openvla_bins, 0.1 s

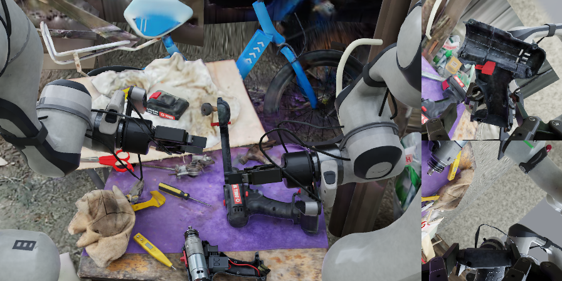R 41 78 967, -99 12 -1, 1 1 -100, 70. L -15 13 979, 98 16 7, 10 -20 -98, 80. Camera 913, 0 -74 -68

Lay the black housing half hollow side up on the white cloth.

128 128 128 128 127 129 86 129 128 128 129 130 127 232
